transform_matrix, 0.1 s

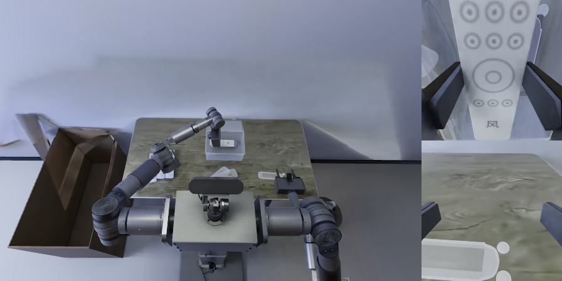R 373 -428 84, 93 -2 -36, -1 -100 1, 80. L 544 -33 133, 0 -15 -99, 100 -3 1, 42. Camera -195 18 1370, 52 0 -86, 0 -100 1
right matrix: 0.359 -0.014 0.933 0.373 0.000 -1.000 -0.015 -0.428 0.933 0.006 -0.359 0.084; gripper: 0.080
left matrix: 0.027 1.000 0.002 0.544 0.989 -0.026 -0.147 -0.033 -0.147 0.006 -0.989 0.133; gripper: 0.042

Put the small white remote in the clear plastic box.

right matrix: 0.357 -0.014 0.934 0.374 -0.001 -1.000 -0.015 -0.428 0.934 0.005 -0.357 0.086
left matrix: 0.028 1.000 -0.002 0.543 0.989 -0.028 -0.149 -0.033 -0.149 0.002 -0.989 0.118; gripper: 0.000
